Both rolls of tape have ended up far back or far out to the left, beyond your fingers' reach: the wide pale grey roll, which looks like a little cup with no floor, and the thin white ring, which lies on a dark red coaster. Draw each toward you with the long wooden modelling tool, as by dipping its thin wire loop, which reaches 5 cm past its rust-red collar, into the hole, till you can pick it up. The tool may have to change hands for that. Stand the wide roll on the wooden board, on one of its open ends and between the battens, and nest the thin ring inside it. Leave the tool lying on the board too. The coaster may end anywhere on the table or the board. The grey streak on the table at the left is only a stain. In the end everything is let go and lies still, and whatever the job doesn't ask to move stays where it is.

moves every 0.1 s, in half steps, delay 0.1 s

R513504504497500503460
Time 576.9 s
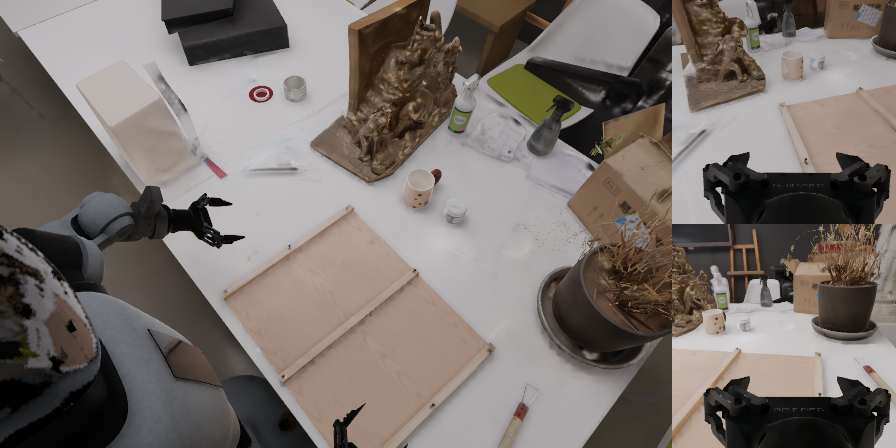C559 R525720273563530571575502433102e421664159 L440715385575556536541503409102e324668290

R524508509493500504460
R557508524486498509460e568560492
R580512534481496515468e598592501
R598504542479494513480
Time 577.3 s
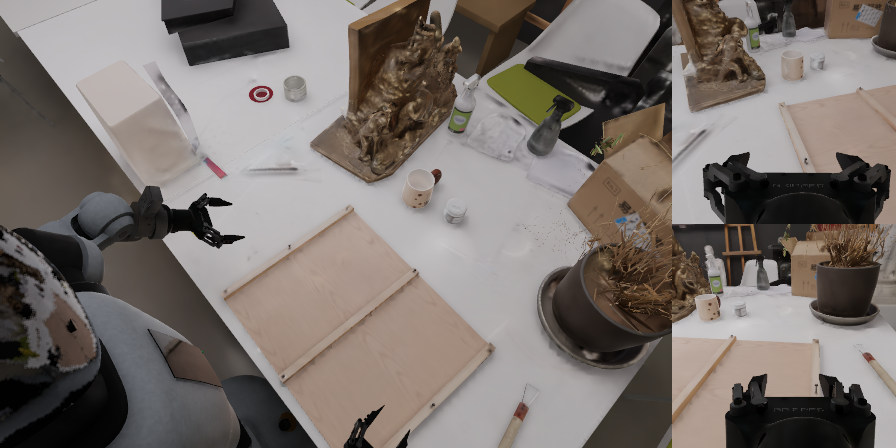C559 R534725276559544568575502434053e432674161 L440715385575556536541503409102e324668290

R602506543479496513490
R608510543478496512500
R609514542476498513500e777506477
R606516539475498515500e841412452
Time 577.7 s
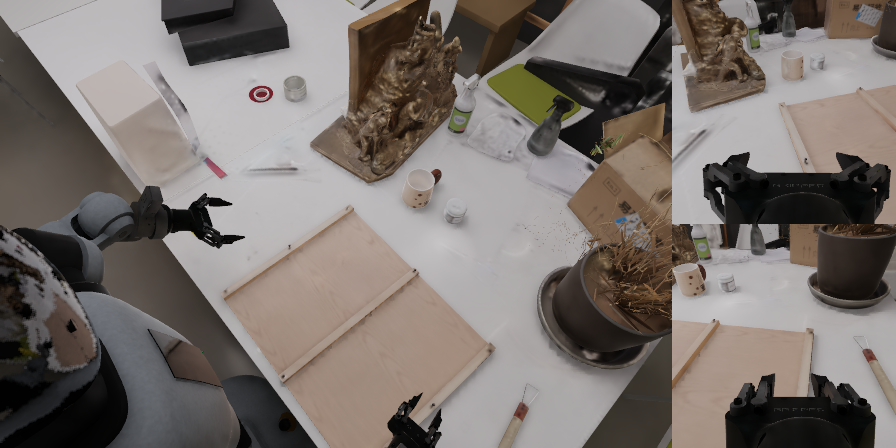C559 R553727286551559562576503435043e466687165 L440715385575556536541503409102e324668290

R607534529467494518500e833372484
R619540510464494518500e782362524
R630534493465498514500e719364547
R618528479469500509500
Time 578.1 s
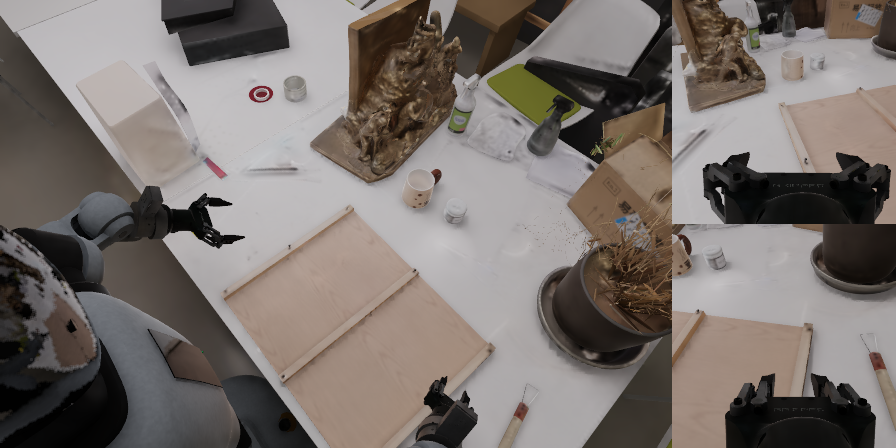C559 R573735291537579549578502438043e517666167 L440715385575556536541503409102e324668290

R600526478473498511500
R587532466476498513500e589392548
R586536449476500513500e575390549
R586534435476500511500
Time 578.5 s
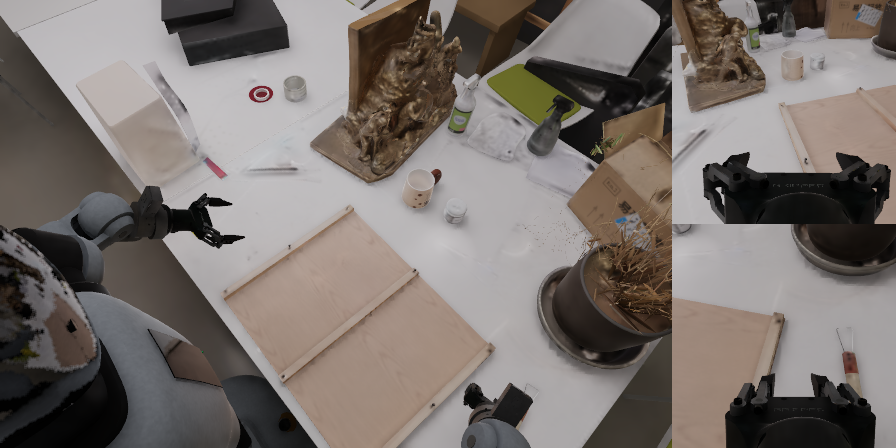C559 R585742286527588539579502439043e536648176 L440715385575556536541503409102e324668290

R581534431476500511500
R567534437481500512500
R561526447483500509500
R544518459487500505500
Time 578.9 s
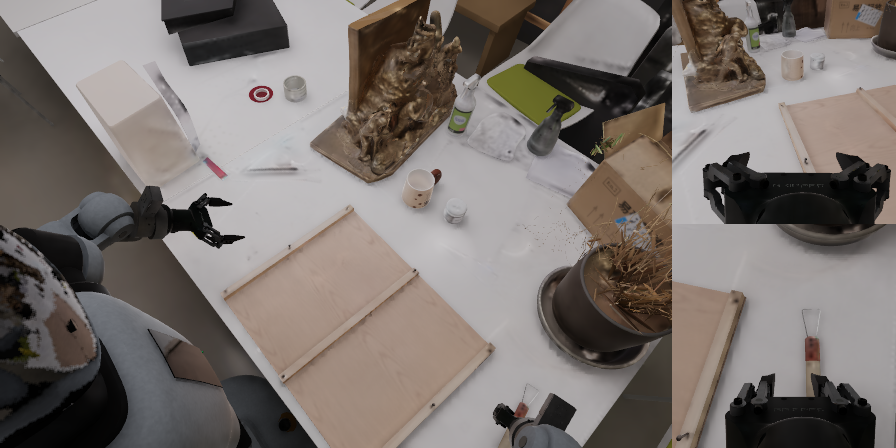C559 R597749275518594527580502440043e545634185 L440715385575556536541503409102e324668290

R530510474490500502500
R514506488e508482518
R507502496
hold
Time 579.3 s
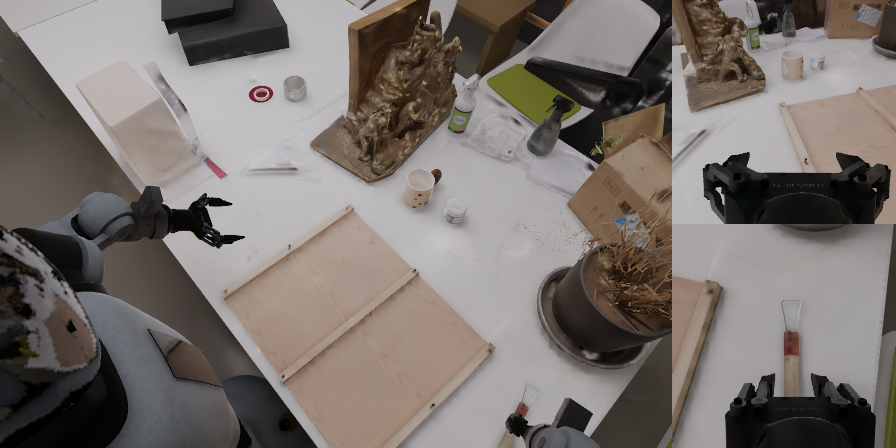C559 R600750272517596523580500440043e547630190 L440715385575556536541503409102e324668290

hold
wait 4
R503516506
R506532511
R505548510
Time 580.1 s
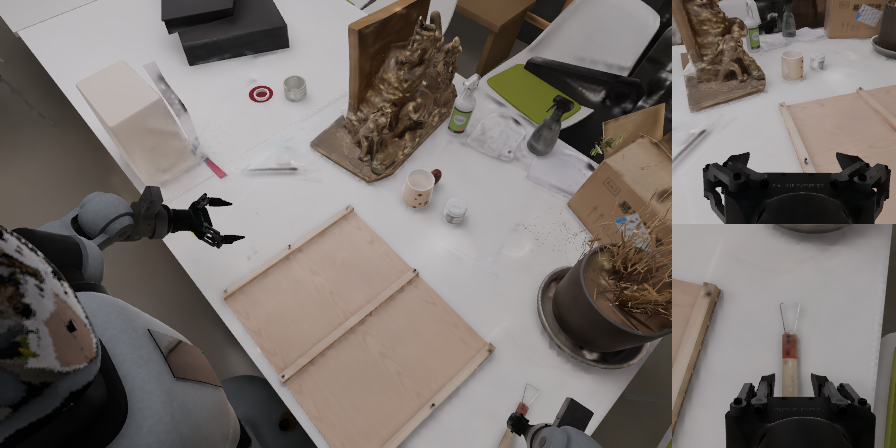C559 R602752274518595524580500440043e548630193 L440715385575556536541503409102e324668290

R504552507e516502545
R501540501e513492539
R503522497
R504508498500500500460
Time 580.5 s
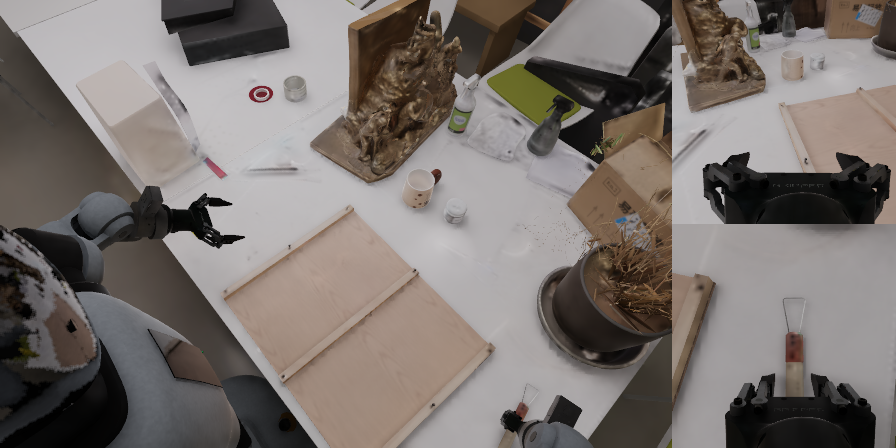C559 R602760275518596523580500440043e550631199 L440715385575556536541503409102e324668290

R500504500501500501460
R499504499500500500469
R498504496500500500482
R497504497500500500482
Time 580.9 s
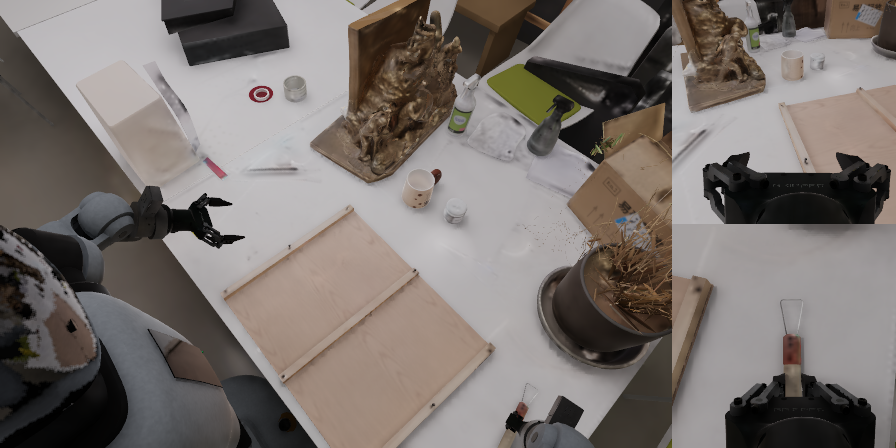C559 R603760275518595524580500440019e550631199 L440715385575556536541503409102e324668290

R497504497499500501482
R497504497
R497504497
R497502497
R497502497
R497502497
R497502497
R497502497
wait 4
R499488499
R499474499
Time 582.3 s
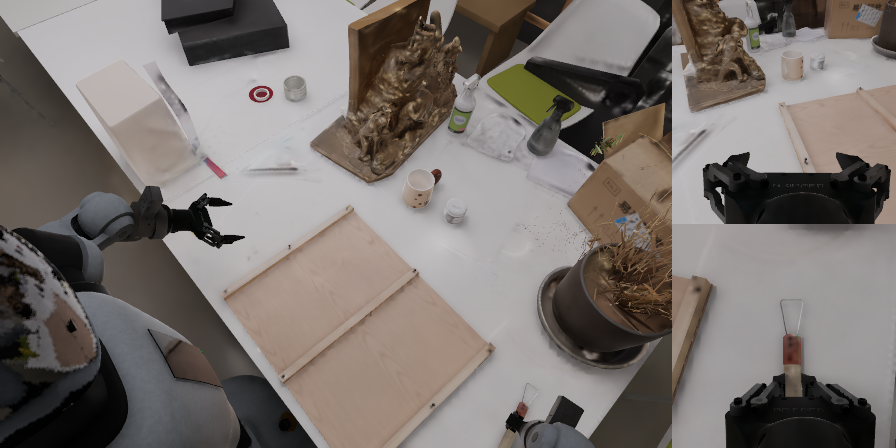C559 R602760274517596523580501440019e550629198 L440715385575556536541503409102e323668290

R500436506 Le483478515
R506404514e492444476 Le479470519
R497400538508504497490e492442482 L500502497
R487410551511508497490
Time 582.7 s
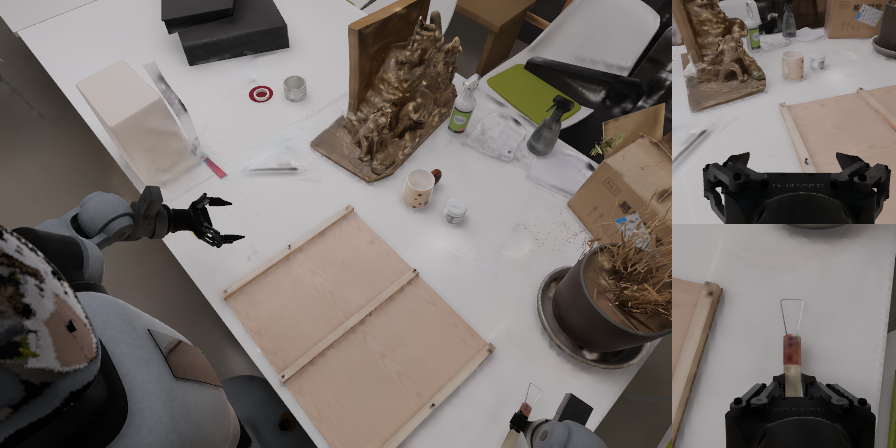C559 R601746276517596523579501438019e549624196 L440715385574556536541503409102e322665292

R467436576514512500490
R456450599518518501490 Le481470520
R443462619523518502490e508490527 Le478466523
R437468622526520502490e510496534 L499504499
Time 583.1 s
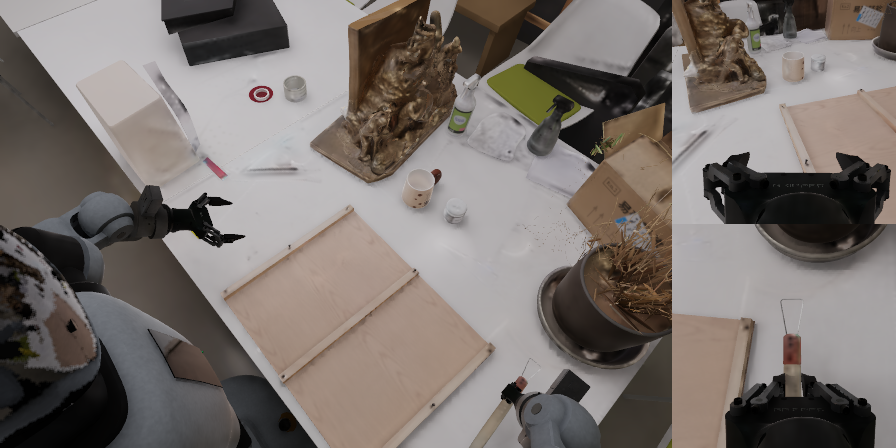C559 R592737292518593532569511429019e549621197 L440715385574556536541503409102e320663293

R439470618523522502490 L511502497504502498460
R437472619523522502490 L523502496508504500460
R436472624523520502490 L548506493517508499460e491496541
R433472621524520503490e511538546 L570508489524514498469e495504555
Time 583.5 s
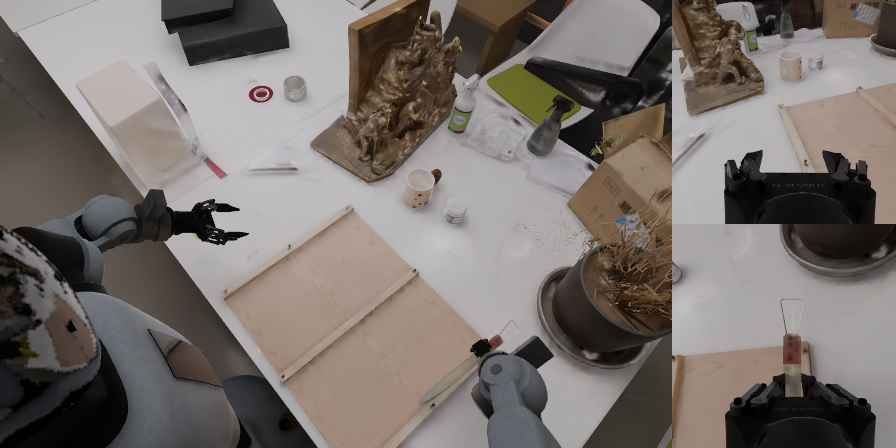C559 R579733315522588542556524420019e552624205 L444716385575554538538511408061e320664297

R436470621524522503490e510548548 L581512480525516496481
R434472620523522505490 L580514485528514496490
R433470621523522505490 L580516485527516498500
R436470621524522503490 L580516485527516498500
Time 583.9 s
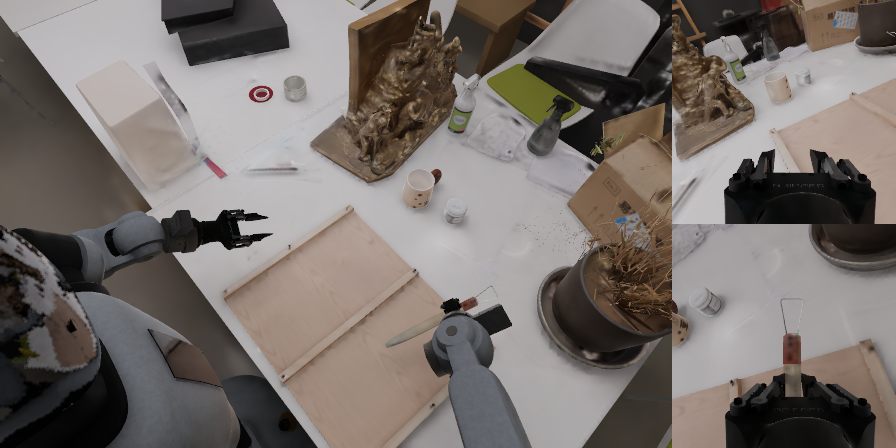C559 R567729338528582551540538417019e553632217 L461718382581545539527530409042e322670307

R434472620524522503490e495568575 L579516486527514498500
R434472617523522505490e488578580 L577518482527514498500
R436474618524524506490 L577518485527516498500
R440470619524524503490 L577520485527516498500
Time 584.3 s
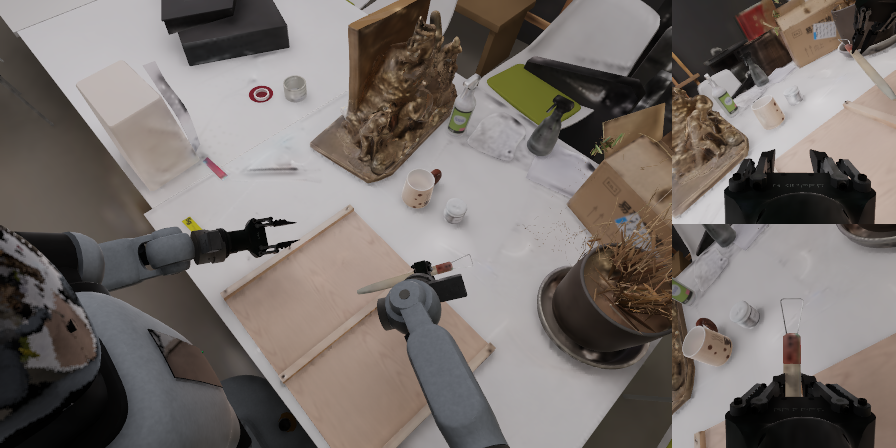C559 R553725361535574558525552418019e552644234 L479720379586535538518549415042e329679318

R447474606520522502490 L566518488524512498500
R453476593519520504490e464562579 L559520487520512499500
R472480565514514502490e469558548 L538516492514508500500
R481488540507510504490 L521510498508504500500
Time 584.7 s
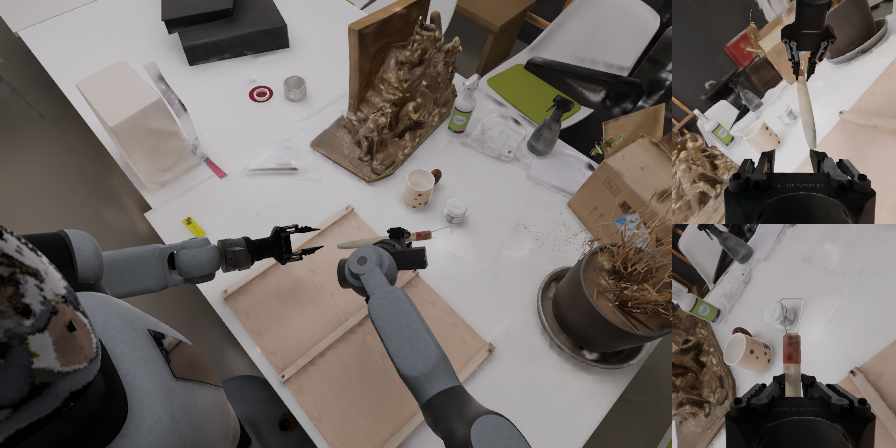C559 R542722379540568562514562423019e547653249 L492722377589528536511562423042e336686325

R502488518504506501490 L506508497
R506486511e496508504 L497504500
R510490504 L492506500
R509490503 L493506502
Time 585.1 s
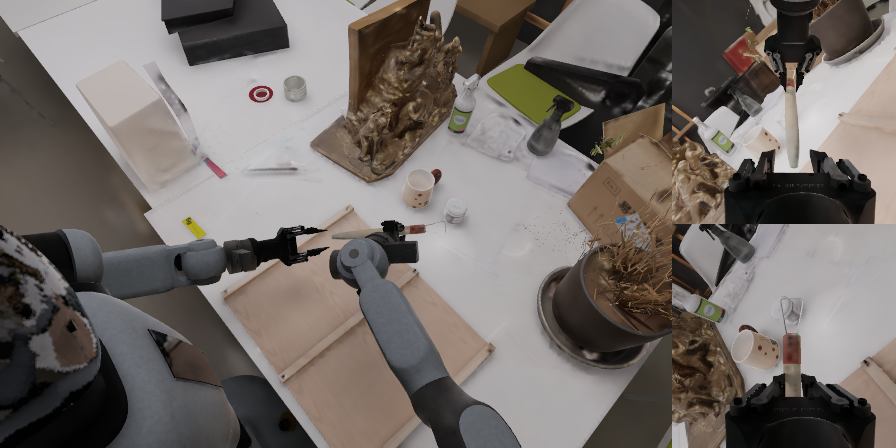C559 R541722381541567562512563423019e545656252 L493722376589528535511563423042e338688327

R509488503 L493506502
R509488503 L496504499
R509490503 L497502497
R506494503
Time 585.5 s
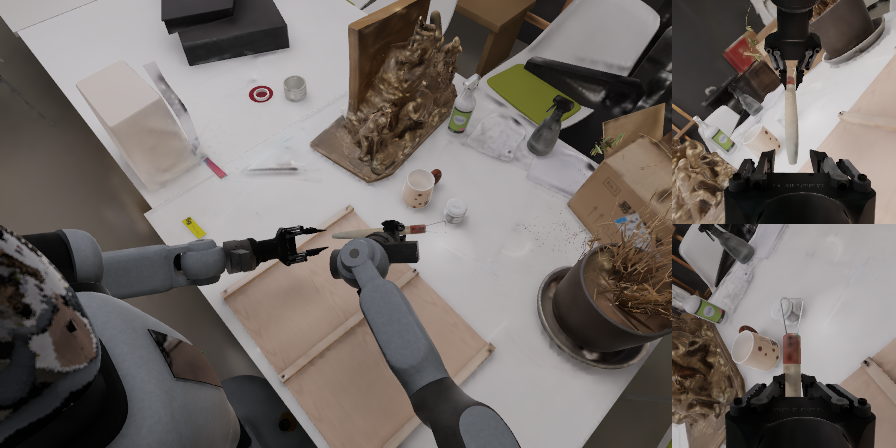C559 R542721382541567562512563424019e544657252 L493723377589528536511563423042e337687327

R504496501
hold
hold
hold
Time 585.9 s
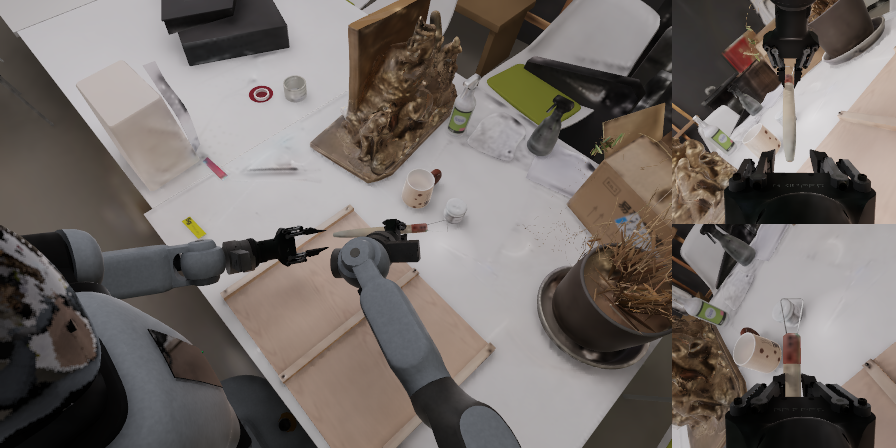C559 R542721382541567562511564424019e545656252 L493723376589528536511563423042e338688328

hold
L509504505
L520506511
L542514523501502499500
L558520529
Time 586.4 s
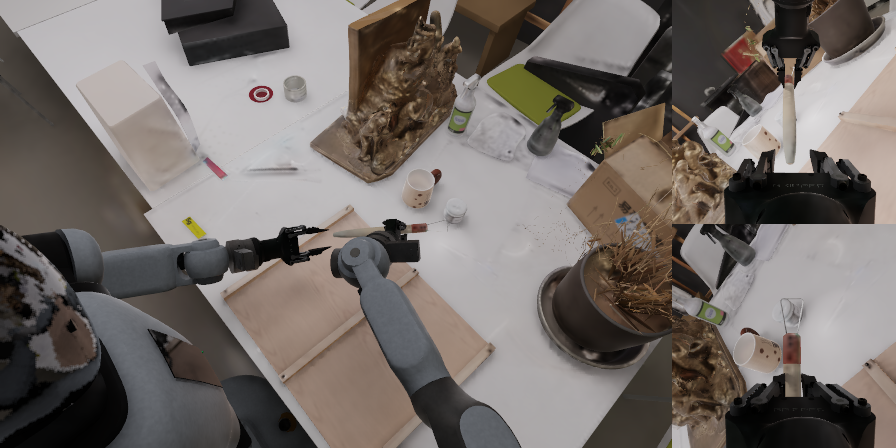C559 R542721382541567562511564424019e545656252 L497724378590527535510563423042e341690329

L556522531
L549520524
L534514516
L522510509
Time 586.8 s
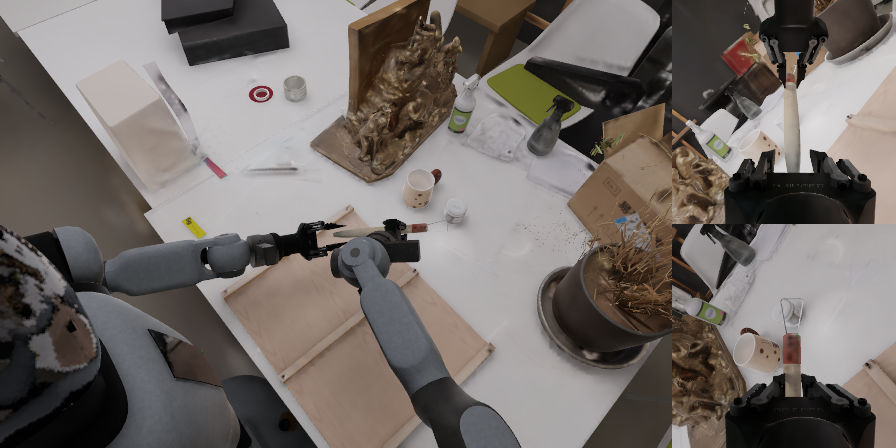C559 R542721382541567562511564424019e545656252 L507727383590527535510563423042e350696333

L509506505499500499460
L503504503499500499460
L500502503500500500469
L501500501500498500488
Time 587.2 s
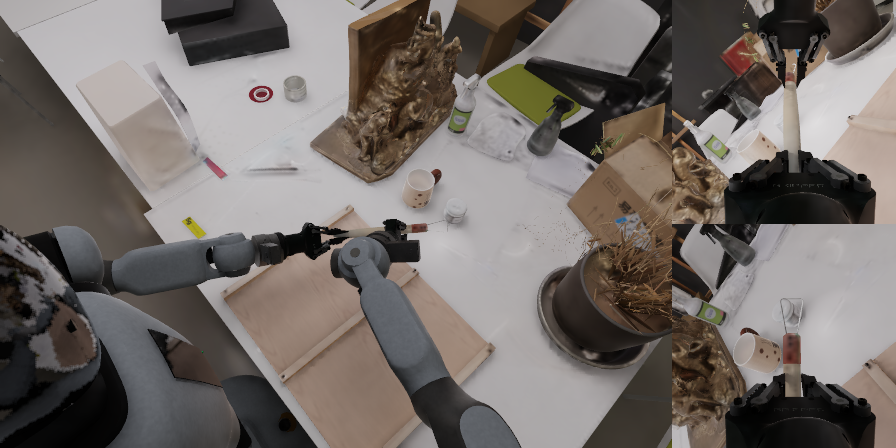C559 R542721382541567562511564424019e545656252 L508728383590527534511563423012e352697333

L500500503500498500488
L500500503500500500488
hold
hold
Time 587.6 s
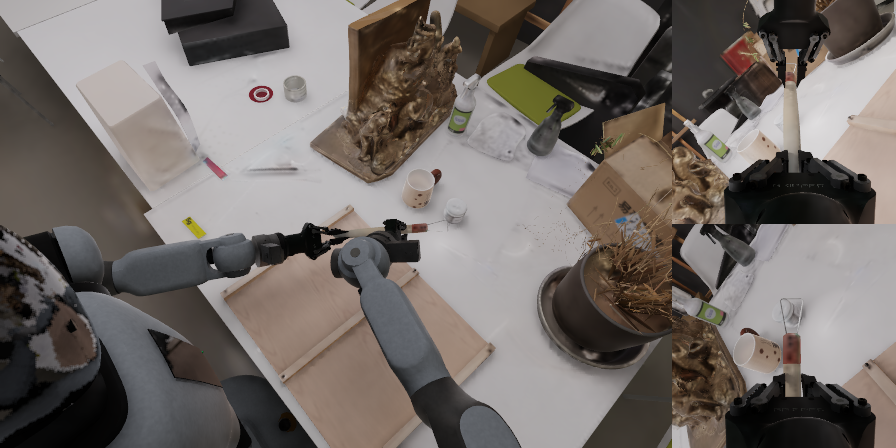C559 R543721382541567562511564424020e545656252 L508728383590527534511563423012e352698333

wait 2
R499500499500500500530
R499500499500500500530
R500500500500500500526
R497500500500500500510
hold
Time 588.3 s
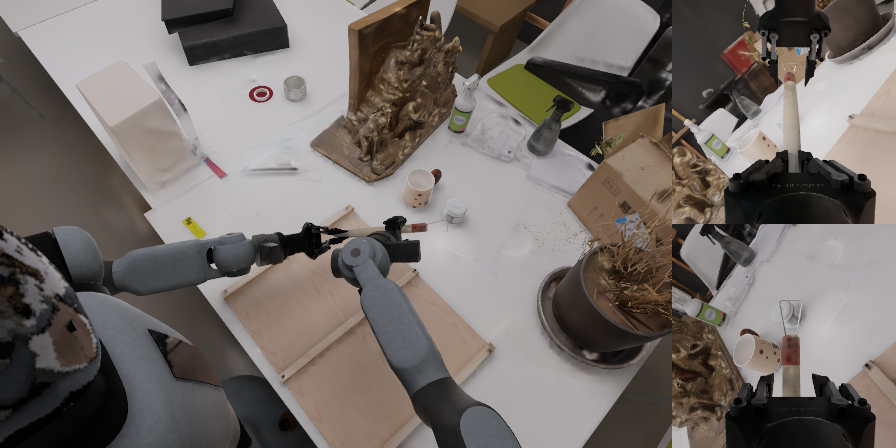C559 R543721382542567562511564424047e545656252 L508728383590527535511563423012e352698333

hold
hold
hold
R493490490500500500540
R487480482500500500540
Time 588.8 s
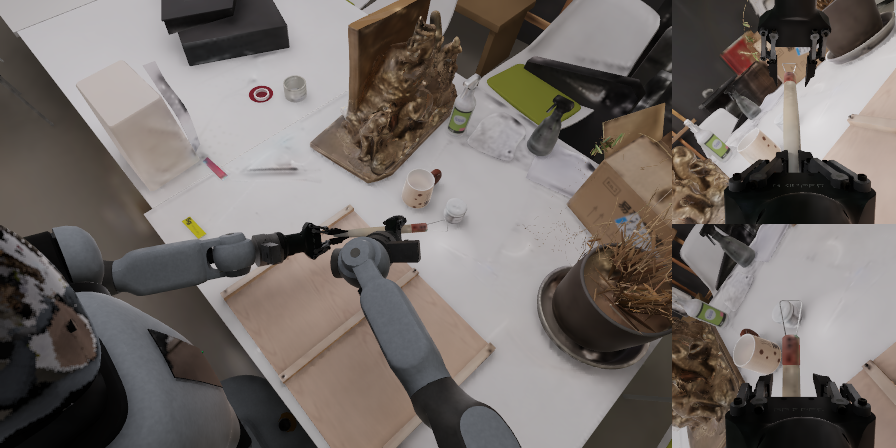C559 R542720381542567562511564424058e545656251 L508728383590527535511563423012e352697334

R480464460500498497540 L493490513506502505490
R475454439498498496525e513504451 L485482525510504512490
R492464415498494490513e515514423 L468456558523506525490
R504480399498492487505 L456440579532510536490
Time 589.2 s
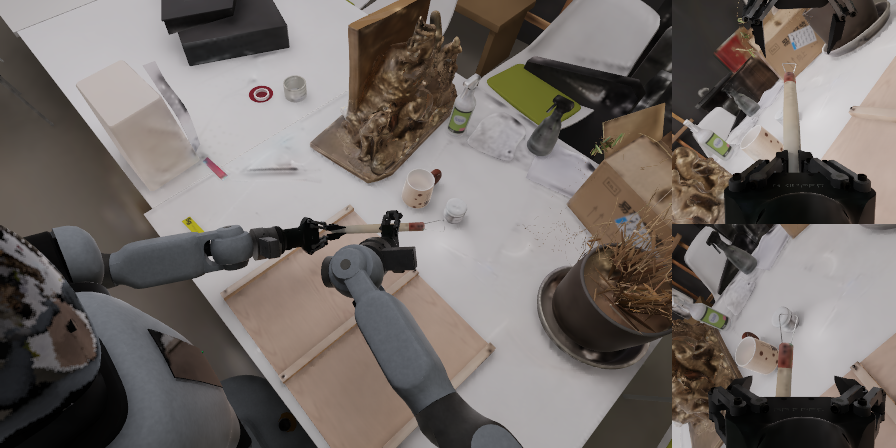C559 R540711370544565562516563424100e548654241 L504726389587535534501569428012e349691342

R519494383494492483500 L451422596537512540490
R520492385492492482500e506504385 L449422592537512540490
R525492383494492480500e496514376 L448424594538512541490
R522498383494492483500 L448426594537512543490
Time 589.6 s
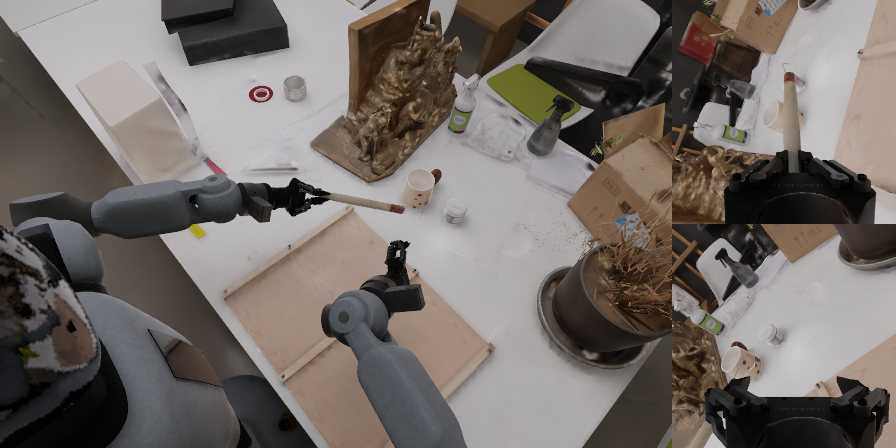C559 R546709347550560562528557422101e549653220 L492712408577551538471581449012e345672362

R523496382494492483500 L448428599538512541490e495388569
R523494385495490482500e475482366 L448434602537512540490e500392555
R519496398494492483500e468486379 L448446605534510540490
R516500410495496487500 L447446612534510540490
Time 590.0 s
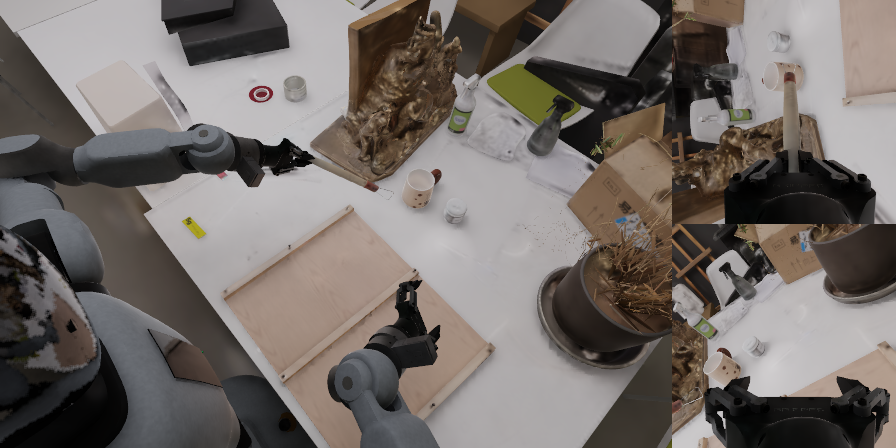C559 R551708324554556563540549422101e546650196 L482699428564562546443578474012e345648375

R508498442498496493500 L448454613532510539490
R506504459496498496500 L450458618532508536490
R501502482 L450468620529506536490
R497504494 L451478619527506536490e526582508
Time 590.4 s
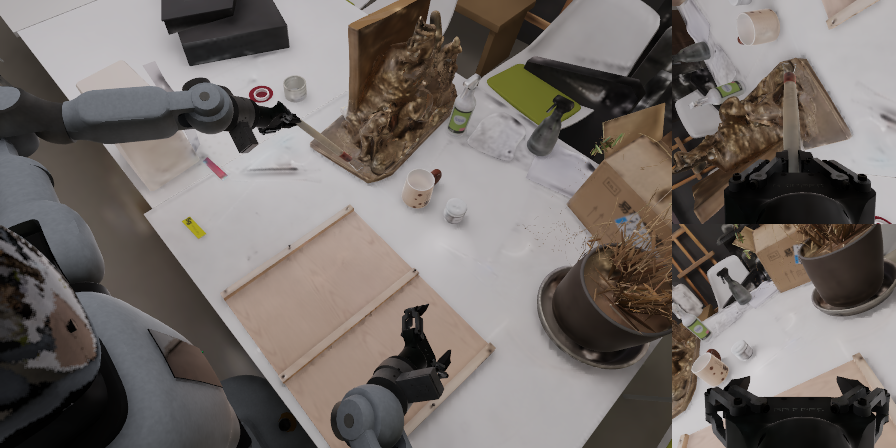C559 R553707316556554563543546422101e542647185 L471690452549566557421561497012e348635381

R497504500 L464482617524506530490e534560513
R499504499 L457480627526506530490
R499504499 L462492626524504528490
R499504499 L462498626521504528490
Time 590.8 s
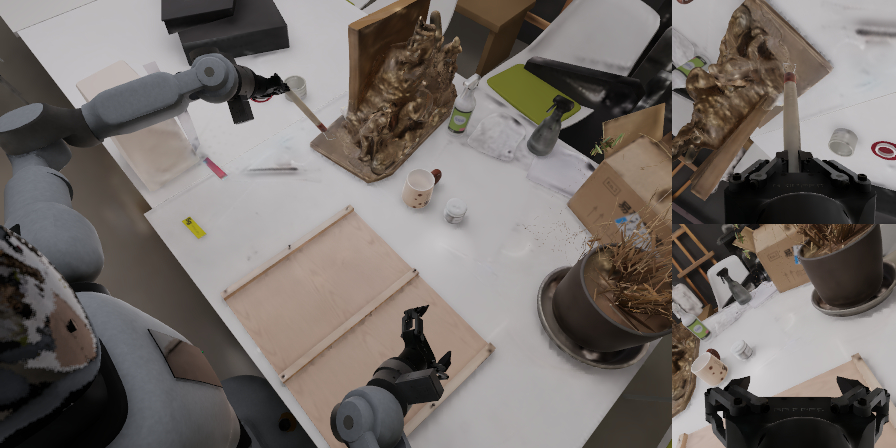C559 R553707316556554563543546422101e542647185 L464685476538564567410541513012e355647383

L464502626519506526490
L463504630521504525490
L460508630519504526490
L462510629519504526490
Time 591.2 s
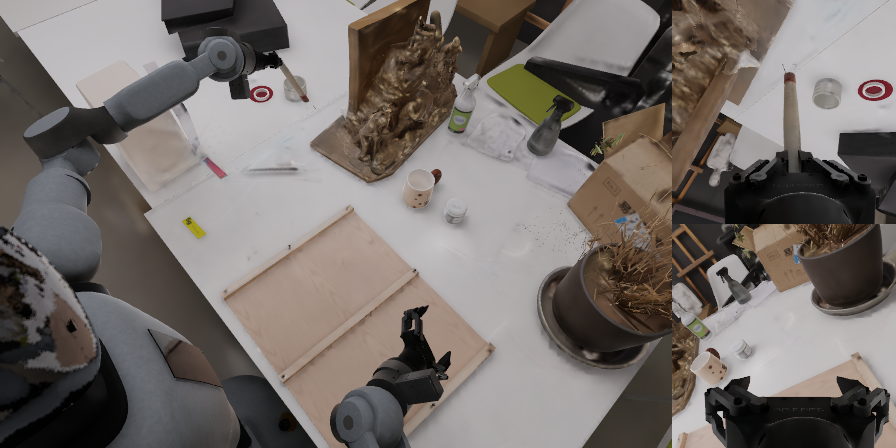C559 R553707316555554563544546422101e542647185 L458684502530559575405519523012e365652387

L461508617519502523490
L465512602515502522490
L477512569508502515490
L483510544503500508490
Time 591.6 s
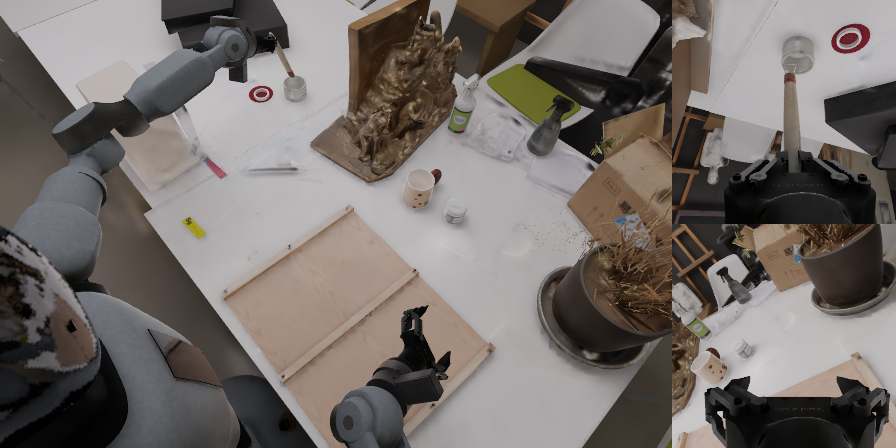C559 R553707316555554563544546422101e542647185 L452684522524553581404502528012e375653390

L492506520
L497506506
L503506500
L503504500
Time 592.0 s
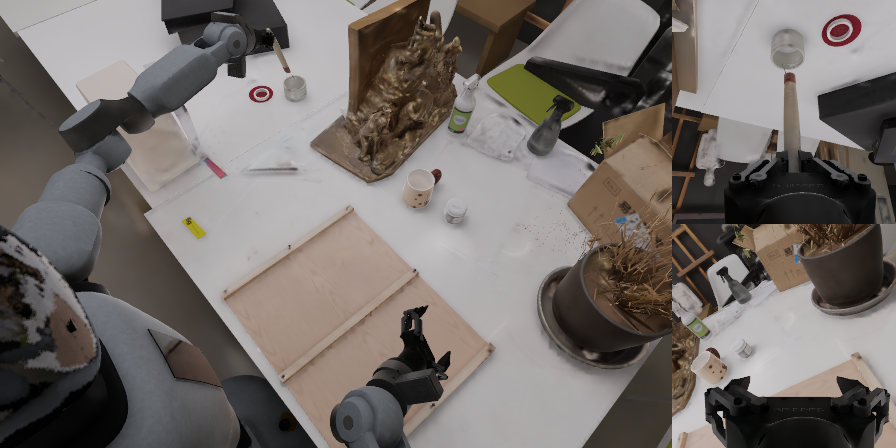C559 R553707316555554563544546422101e542647185 L450684525523553581404500527012e377652391

L504504498e496494502
L503504500
hold
L496498502
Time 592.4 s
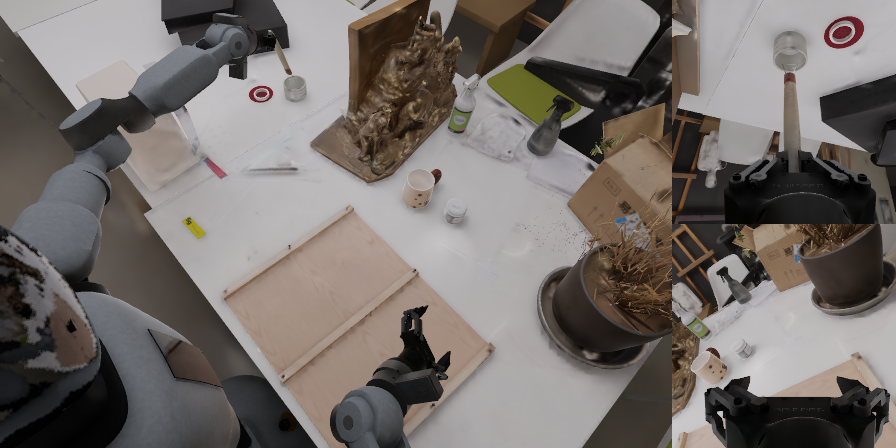C559 R553707316555554563544546422101e542647185 L451685525523553581404500528012e377652391

hold
hold
hold
hold
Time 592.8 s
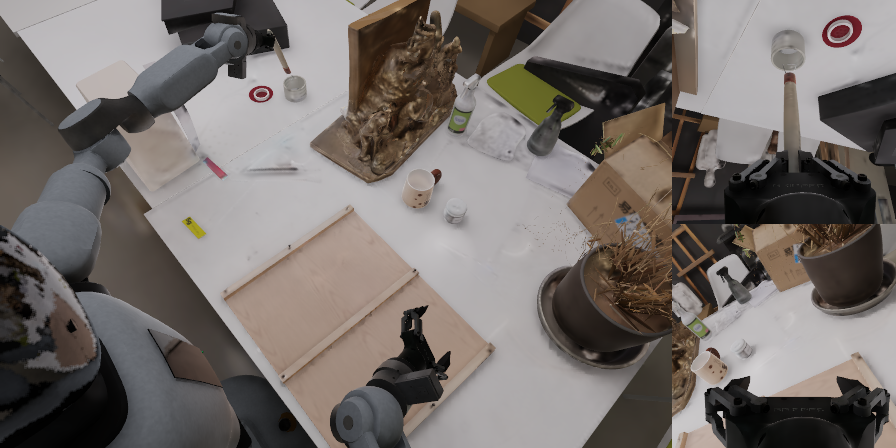C559 R553707316555554563544546422101e542647185 L451685525523554581404500527012e377652391

hold
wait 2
L503518503
L504536504
L506562511
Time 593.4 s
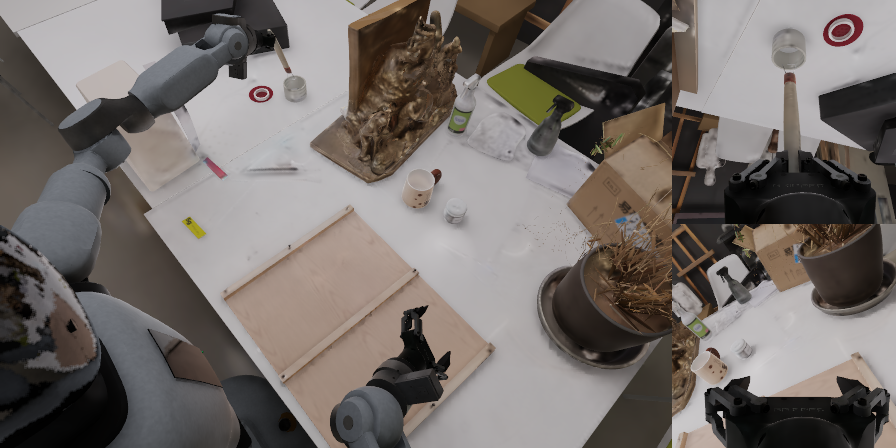C559 R553707316555554563544546422101e542647185 L452689526524553582404500528012e379653391

L506574517
L500568508
L494552500
L489530473
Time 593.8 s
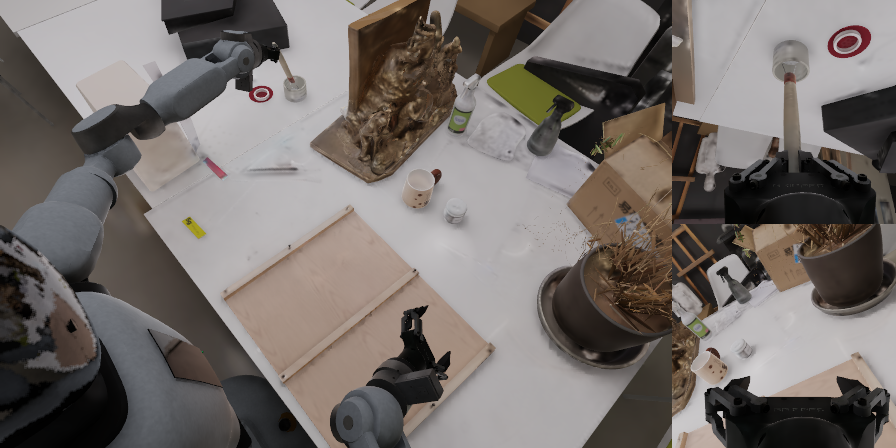C559 R553707316555554563544546422101e542647185 L452699528523553582404500527012e379655390

L487516449
L487500433
L489496421
L490500411
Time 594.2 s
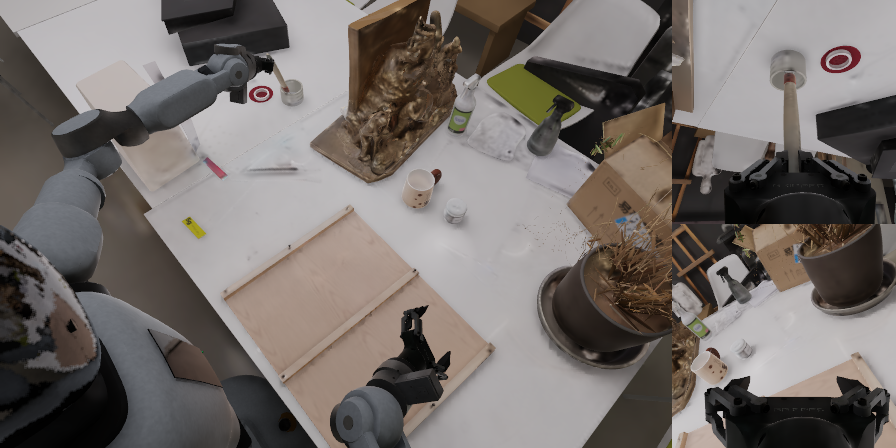C559 R553707316555554563544546422101e542647185 L447701516522553582403500526012e368653387

L491500407
L490500406
L490502406
L487502406
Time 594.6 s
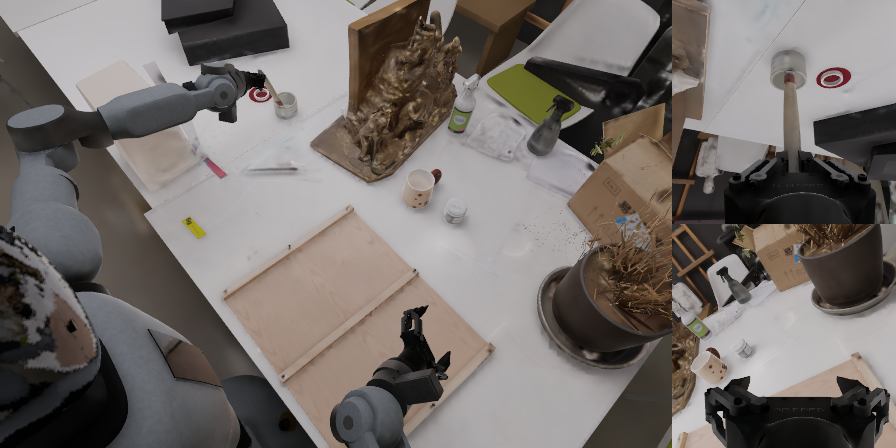C559 R553707316555554563544546422101e542647185 L442700498522553582403500526012e354642383

L487504406
L489506413
L490508420
L493508444
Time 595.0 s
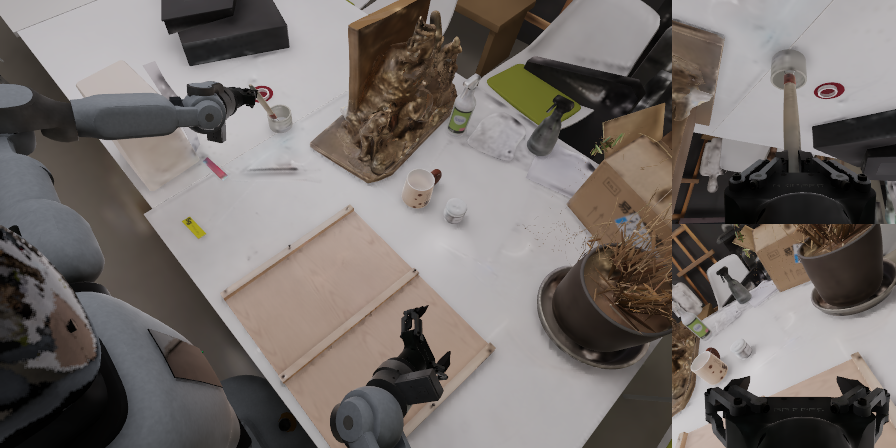C559 R553707316555554563544546422101e542647185 L439700482523553582404500527012e347628381

L497506465
L499506483
L498504493
L499504499
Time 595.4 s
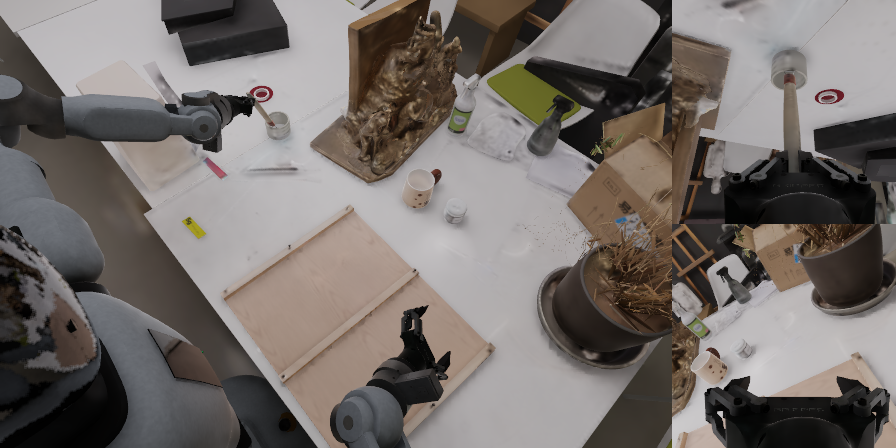C559 R553707316555554563544546422101e542647185 L438700477523553581404500527012e346623380

L499504499
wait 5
L500490500
L501478501
L502448504
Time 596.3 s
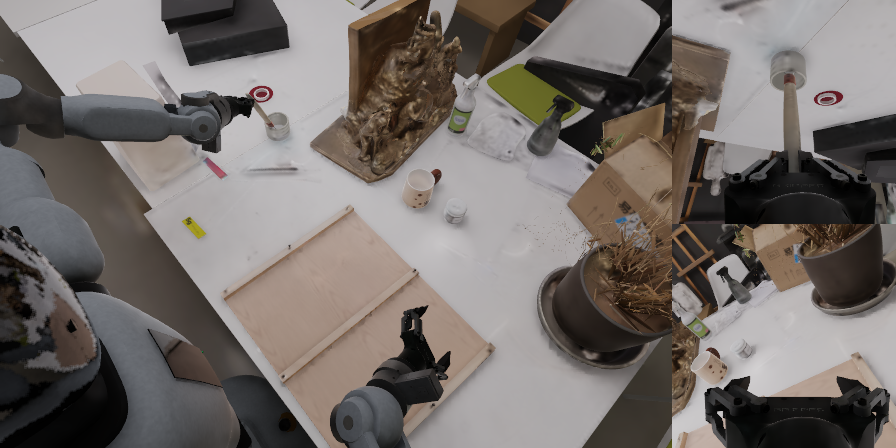C559 R553707316555554563544546422101e542647185 L438700477523554581404500528012e346621380

L503424508
L503412511
L504416507
L496452545
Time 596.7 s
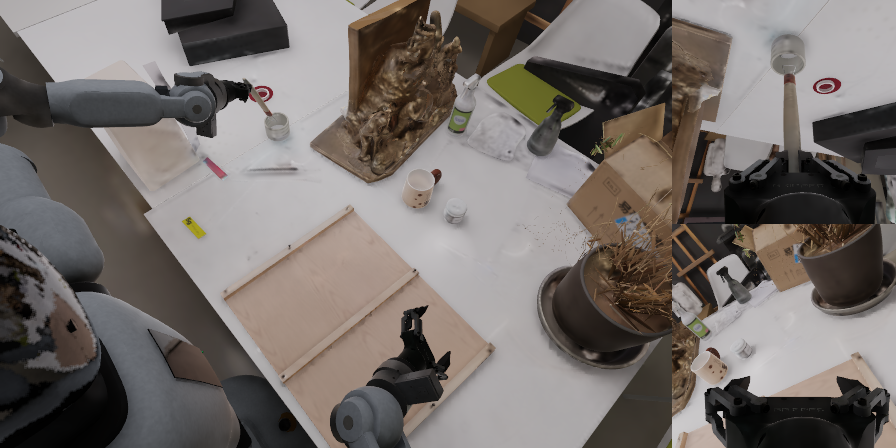C559 R553707316555554563544546422101e542647185 L439684479524554581404500528012e345619379

L489486585503498500490e510544515
L474516615500492500490
L474520627500492497490
L466524630500490497490
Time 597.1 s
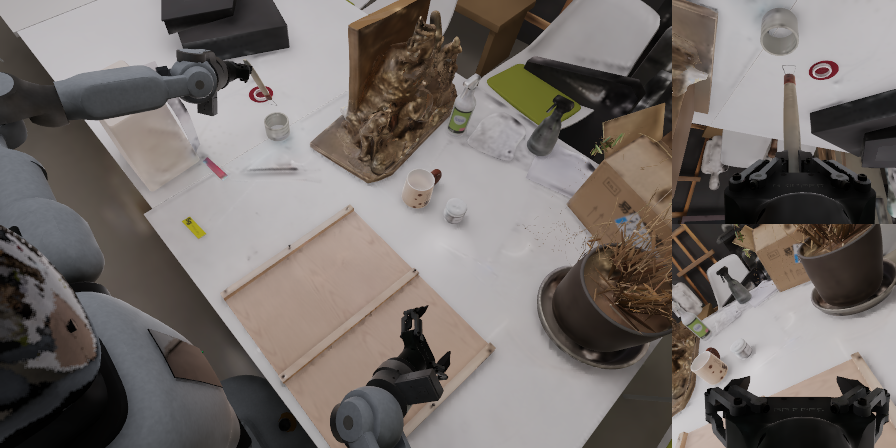C559 R553707316555554563544546422101e542647185 L437686497523554581404499528012e349630381

L462524629500490497490
L447534615500488497490
L431546603499486499490
L437542573497490500490
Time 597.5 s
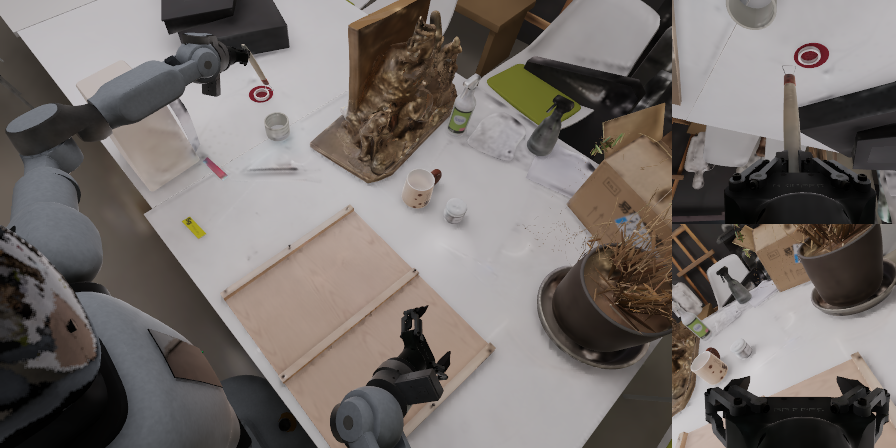C559 R553707316555554563544546422101e542647185 L429693520518553583403499522012e358649385

L453530547497492500490
L474512525
L492504509
L499498501
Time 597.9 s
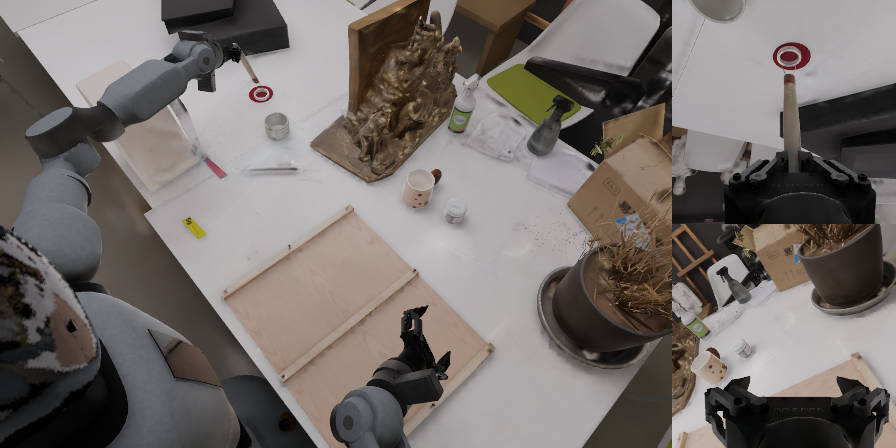C559 R553707316555554563544546422101e542647185 L423697526516555582402499519012e363652386

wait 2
L500510500
L500524500
L499536501
L499542501
